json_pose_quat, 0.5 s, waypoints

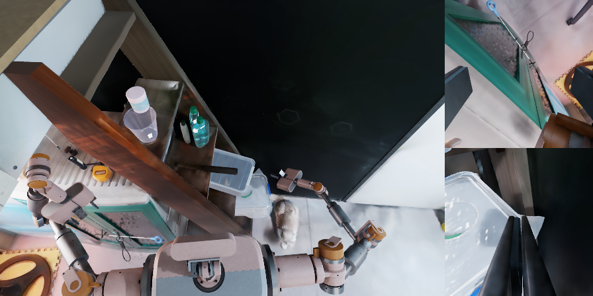R 573 -381 146, 57 63 -52, 75 -67 0, 0. L 266 481 561, 0 0 -100, -69 72 0, 78. Camera -82 -46 1490, 55 -3 -84, -8 -100 -2
{"right": {"position": [0.573, -0.381, 0.146], "rotation": [0.198, -0.796, -0.358, -0.446], "gripper": 0.000}, "left": {"position": [0.266, 0.481, 0.561], "rotation": [0.001, -0.373, 0.928, 0.002], "gripper": 0.078}}

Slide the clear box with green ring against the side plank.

{"right": {"position": [0.585, -0.382, 0.143], "rotation": [0.206, -0.791, -0.369, -0.441]}}
